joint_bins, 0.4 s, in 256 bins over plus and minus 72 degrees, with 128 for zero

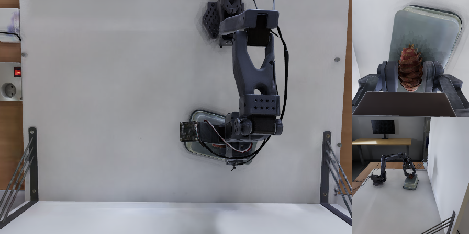R joints 1 11 -23 86 92, 260 -4 85, 28 -4 -96, -96 2 -28, 34. Camera 173 -120 618, 7 1 -100, -1 100 1

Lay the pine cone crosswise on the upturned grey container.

128 122 124 135 128 157
